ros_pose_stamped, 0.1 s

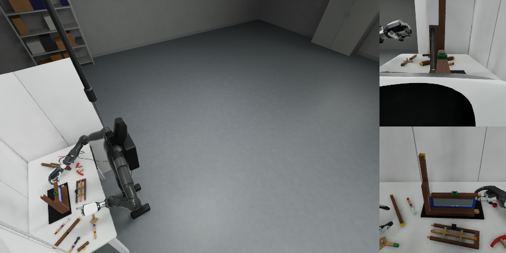R 572 -114 123, 7 100 -1, 100 -7 2, 24, tips -59 131 172, -54 178 166, -41 122 106, -58 127 97, -85 124 93. L 404 265 169, 65 -61 -45, 70 25 67, 46, tips -5 119 188, -5 185 181, 5 124 115, 24 130 113, 45 130 116. Camera -29 1224 1692, -37 -59 -72, -84 53 0
right_pose: {position: {x: 0.5717, y: -0.1135, z: 0.1228}, orientation: {x: -0.515, y: -0.491, z: -0.519, w: 0.474}}
right_gripper: {position: 0.0238}
right_thumb: {thumb_x: -0.0586, thumb_y: 0.1310, thumb_z: 0.1725}
right_index: {index_x: -0.0536, index_y: 0.1777, index_z: 0.1661}
right_middle: {middle_x: -0.0407, middle_y: 0.1219, middle_z: 0.1057}
right_ring: {ring_x: -0.0585, ring_y: 0.1272, ring_z: 0.0972}
right_little: {little_x: -0.0852, little_y: 0.1238, little_z: 0.0926}
left_pose: {position: {x: 0.4039, y: 0.2648, z: 0.1685}, orientation: {x: 0.612, y: 0.593, z: 0.025, w: 0.523}}
left_gripper: {position: 0.0457}
left_thumb: {thumb_x: -0.0049, thumb_y: 0.1189, thumb_z: 0.1877}
left_index: {index_x: -0.0054, index_y: 0.1850, index_z: 0.1814}
left_middle: {middle_x: 0.0047, middle_y: 0.1237, middle_z: 0.1146}
left_ring: {ring_x: 0.0235, ring_y: 0.1296, ring_z: 0.1127}
left_little: {little_x: 0.0446, little_y: 0.1303, little_z: 0.1165}

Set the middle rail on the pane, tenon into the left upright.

right_pose: {position: {x: 0.5737, y: -0.1072, z: 0.1196}, orientation: {x: -0.512, y: -0.491, z: -0.522, w: 0.474}}
right_gripper: {position: 0.0000}
right_thumb: {thumb_x: -0.0588, thumb_y: 0.1302, thumb_z: 0.1727}
right_index: {index_x: -0.0535, index_y: 0.1769, index_z: 0.1660}
left_pose: {position: {x: 0.4038, y: 0.2650, z: 0.1684}, orientation: {x: 0.611, y: 0.594, z: 0.025, w: 0.523}}
left_gripper: {position: 0.0500}
left_index: {index_x: -0.0055, index_y: 0.1841, index_z: 0.1813}
